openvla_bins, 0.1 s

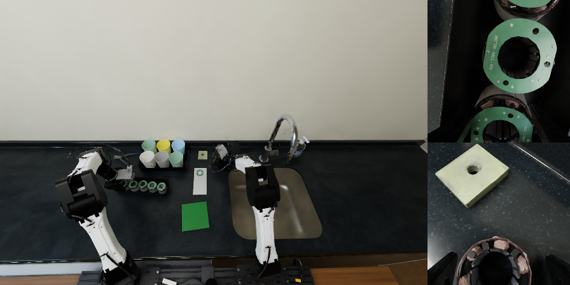R 23 111 1008, -53 12 84, 68 -53 50, 74. L -468 222 879, 22 64 73, 5 74 -67, 46. Camera 849, 2 -66 -75

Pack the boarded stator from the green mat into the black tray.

127 128 127 128 128 128 193 128 128 128 128 128 128 66
